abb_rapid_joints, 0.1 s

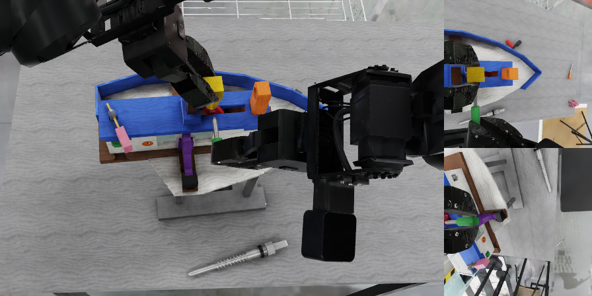R joints -70 -61 68 -123 20 -25 61, 391 -61 284, 22 50 -84, -5 86 50, 15. L joints -89 25 -74 -95 50 69 -47, 485 -49 313, 2 -50 -86, -100 -5 0, 24. Camera 153 3 867, 40 -10 -91, -6 -99 8
T_ROB_R: MoveAbsJ [-70.0,-60.7,68.3,-123.0,19.9,-25.4,61.0], vmax, fine, tool0;
T_ROB_R: g_MoveTo 14.8;
T_ROB_L: MoveAbsJ [-88.8,24.8,-73.6,-95.1,49.6,68.7,-47.2], vmax, fine, tool0;
T_ROB_L: g_MoveTo 23.7;

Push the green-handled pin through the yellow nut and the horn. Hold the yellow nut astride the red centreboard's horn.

T_ROB_R: MoveAbsJ [-69.9,-60.6,68.4,-122.7,20.1,-25.5,60.9], vmax, fine, tool0;
T_ROB_R: g_MoveTo 0.0;
T_ROB_L: MoveAbsJ [-88.2,24.8,-73.8,-95.1,49.4,68.3,-46.9], vmax, fine, tool0;
T_ROB_L: g_MoveTo 0.0;
